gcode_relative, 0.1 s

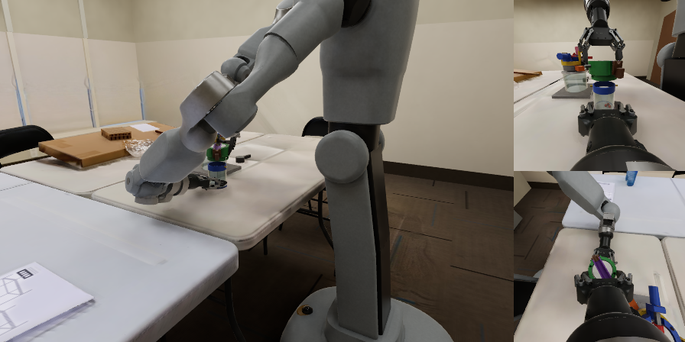R 400 130 117, -6 51 -86, 99 12 1, 80. L 401 133 18, -2 -97 -26, -100 3 0, 61. Camera -246 975 371, 49 -82 -29, -86 -51 0

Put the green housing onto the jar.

T1 G91 G1 X0.7 Y0.4 Z-2.8 A-0.1 B-0.2 C0.8 S39.5
T2 G91 G1 X0.0 Y0.0 Z0.0 A0.0 B0.0 C0.0 S20.1
